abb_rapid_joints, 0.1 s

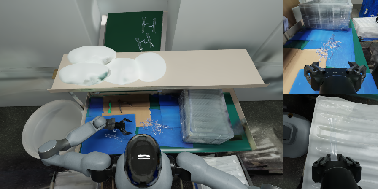R joints -23 -37 -99 105 53 4 -16, -102 -567 27, 9 4 -99, 22 -98 -2, 23. L joints 27 -15 42 -112 -42 9 38, 344 93 128, 9 -79 -61, -99 -11 0, 101. Camera -85 -7 1368, 52 1 -85, -1 -100 -2
T_ROB_R: MoveAbsJ [-22.8,-37.1,-99.0,104.8,52.5,4.1,-15.7], vmax, fine, tool0;
T_ROB_R: g_MoveTo 23.2;
T_ROB_L: MoveAbsJ [26.6,-14.9,42.0,-112.4,-42.4,8.5,38.0], vmax, fine, tool0;
T_ROB_L: g_MoveTo 100.9;

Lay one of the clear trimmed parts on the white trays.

T_ROB_R: MoveAbsJ [-22.7,-37.2,-99.0,104.7,52.7,4.1,-15.3], vmax, fine, tool0;
T_ROB_R: g_MoveTo 0.0;
T_ROB_L: g_MoveTo 101.6;
